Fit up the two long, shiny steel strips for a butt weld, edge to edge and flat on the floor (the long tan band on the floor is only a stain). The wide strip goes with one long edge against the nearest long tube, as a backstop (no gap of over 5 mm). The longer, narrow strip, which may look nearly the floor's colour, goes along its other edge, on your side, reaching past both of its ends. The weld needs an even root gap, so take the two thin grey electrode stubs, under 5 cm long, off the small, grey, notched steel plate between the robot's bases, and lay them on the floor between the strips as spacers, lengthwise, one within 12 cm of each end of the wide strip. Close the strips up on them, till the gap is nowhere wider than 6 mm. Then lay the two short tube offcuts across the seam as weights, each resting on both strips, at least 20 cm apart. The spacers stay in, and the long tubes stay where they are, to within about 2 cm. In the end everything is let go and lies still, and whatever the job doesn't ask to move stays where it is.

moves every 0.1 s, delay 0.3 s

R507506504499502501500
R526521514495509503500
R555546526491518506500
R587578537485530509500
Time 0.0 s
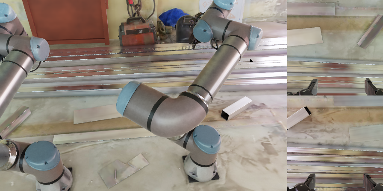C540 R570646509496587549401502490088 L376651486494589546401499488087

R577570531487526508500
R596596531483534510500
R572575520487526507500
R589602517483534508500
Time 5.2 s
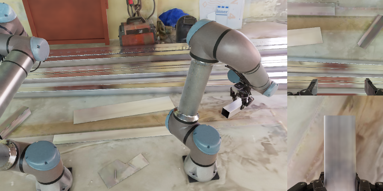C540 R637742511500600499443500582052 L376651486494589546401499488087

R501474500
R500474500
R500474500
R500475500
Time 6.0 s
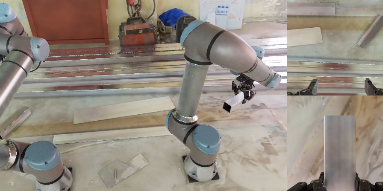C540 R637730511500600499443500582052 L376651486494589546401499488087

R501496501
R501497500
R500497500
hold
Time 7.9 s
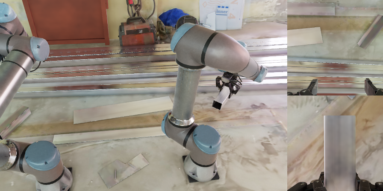C540 R613729519500600500417500556052 L376651486494589546401499488087

R372509484500443500490
R365510470500438500490
R393509472500450500490
R387510460500445500490
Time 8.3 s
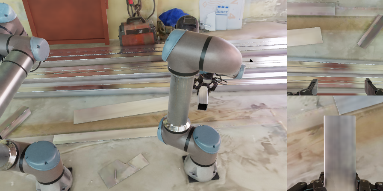C540 R582730522500600500401500513052 L376651486494589546401499488087

R389510449500444500490
R390511440500441500490
R398511436500443500490
R415510440500450500490
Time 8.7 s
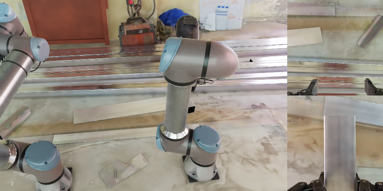C540 R554732516500600500405500468052 L376651486494589546401499488087

R438507452500462500490
R461505467500475499490
R478503480500486499490
R489502489500493499490
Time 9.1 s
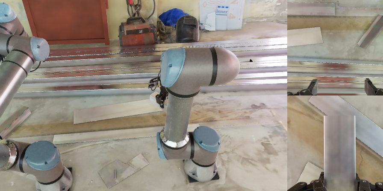C540 R529735503500600500430500429052 L376651486494589546401499488087

R495501494500497500490
R498501497
hold
hold
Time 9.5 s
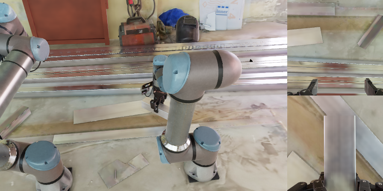C540 R521736497500600500442500418052 L376651486494589546401499488087

R490500501500494500490
R464500503500481500490
R427501503500463500490
R389504497500446500490
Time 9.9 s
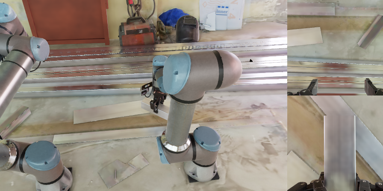C540 R521736496500600500443500418052 L376651486494589546401499488087

R362509486500435500490
R386508484500447500490
R388511475500449500490
R410511474500459500490
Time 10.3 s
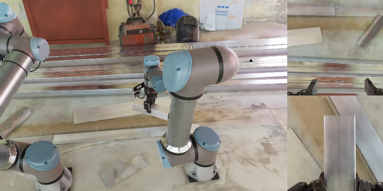C540 R506736497500600500466500406052 L376651486494589546401499488087

R436508480500471500490
R459506486500482500490
R478503493500490500490
R489501497500496500490
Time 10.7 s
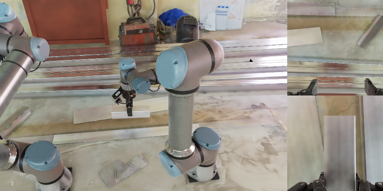C540 R479738492500600500509500400052 L376651486494589546401499488087

R495501499
R497500500
hold
hold
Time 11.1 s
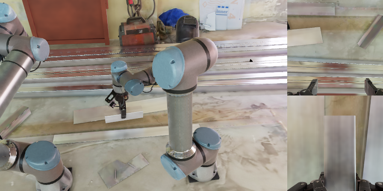C540 R472739490500600500521500402052 L376651486494589546401499488087

hold
hold
hold
hold
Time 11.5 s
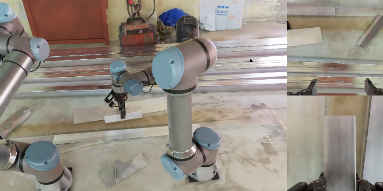C540 R471739490500600500521500402052 L376651486494589546401499488087

R501505500
R501511500
R501516500
R501519499
R501518499
R501515499
R501512499
R501510499
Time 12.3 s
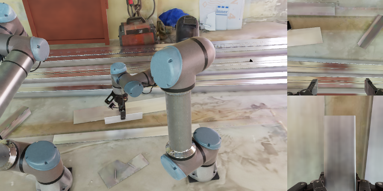C540 R471742490500600500521500402052 L376651486494589546401499488087

R500507499500500500514
R500505499500500500506
R500503499500500500506
R500502499500500500506
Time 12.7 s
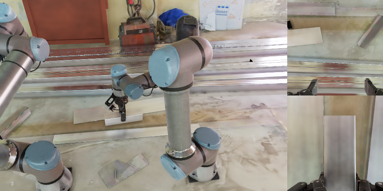C540 R471745490500600500521500402052 L376651486494589546401499488087

R499502501500499500506
R499502502500499499495
R499501506
R498500509
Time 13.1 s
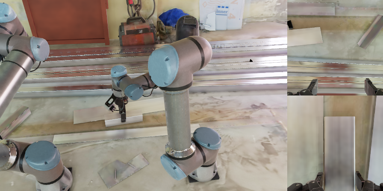C540 R471746490500600500521500402060 L376651486494589546401499488087

R497500513500501500500
R495501516
R494501519500504500500
R493501521500505500500
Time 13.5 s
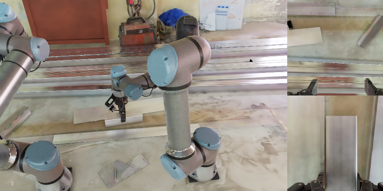C540 R471747491500600500521500402057 L376651486494589546401499488087

R492501522500505500500
R492501523500505500500
R492500523500505500500
R492500523500505500500
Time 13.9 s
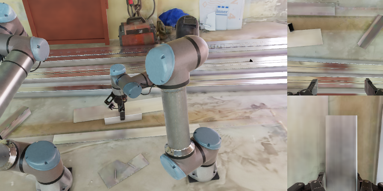C540 R470747495500600500519500402057 L376651486494589546401499488087

R492500523500506500500
R493500524500506500500
R493500524500506500500
R493499524500506500500
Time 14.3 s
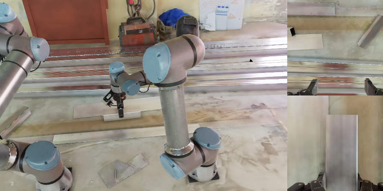C540 R468747500500600500515500401057 L376651486494589546401499488087

R493499523500506500500
R493499522500506500500
R494499519500505500500
R495499517500504500500
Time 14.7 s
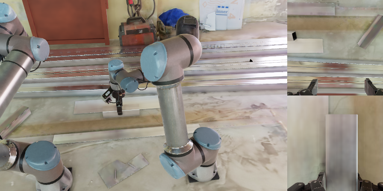C540 R466747506500600500510500400057 L376651486494589546401499488087

R497500514
R498500511
R499500508
R499500506
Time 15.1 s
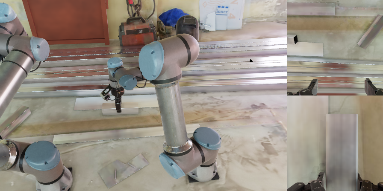C540 R465747510500600500505500400057 L376651486494589546401499488087

R500499504
R500499503
R500499502
hold
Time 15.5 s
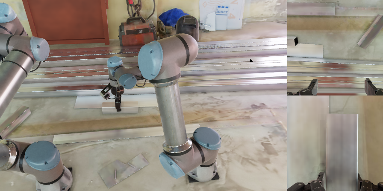C540 R464747512500600500504500400057 L376651486494589546401499488087

R500499498
R501500494
R501500493
R500500493500500500460
R500499495500500500460
R499499497500500500460
R500499498
